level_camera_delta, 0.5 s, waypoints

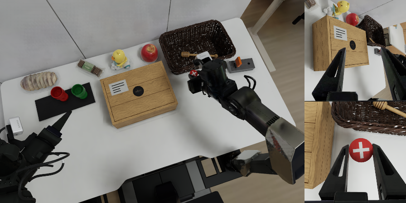R 157 688 302, -29 70 65, 91 1 40, 29. L -246 560 116, 37 38 85, 59 -80 10, 46. Camera 855, 0 96 27, 100 0 0

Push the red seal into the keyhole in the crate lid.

R314504465501474501471 L500500500500500500501
